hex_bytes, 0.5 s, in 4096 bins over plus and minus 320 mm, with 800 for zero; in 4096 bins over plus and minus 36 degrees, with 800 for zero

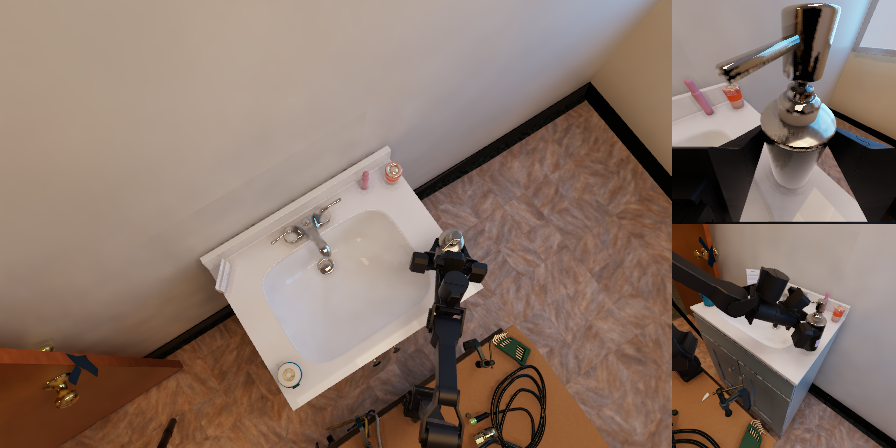R 291 1357 318, 16 36 92, 98 1 -17, 60. Camera 1475, 0 96 27, 100 0 0

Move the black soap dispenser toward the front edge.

77F88275F75F811842835
